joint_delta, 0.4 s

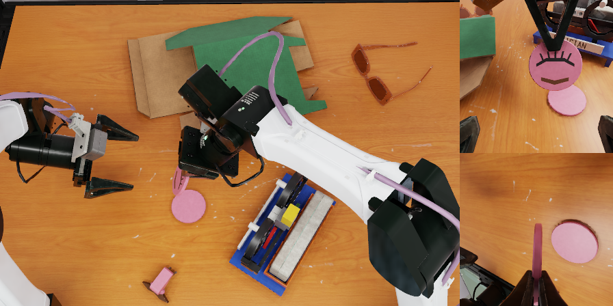R joints 46 117 97 -49 -24 54, 276 81 113, -7 52 -85, -7 -86 -51, 6. L joints 8 111 67 -70 67 115, 297 190 106, -2 -93 -36, -100 2 0, 92. Camera -7 -6 850, 40 2 -92, 0 -100 -2

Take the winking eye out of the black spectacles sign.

R495543567514467467494 L500499499506515492501
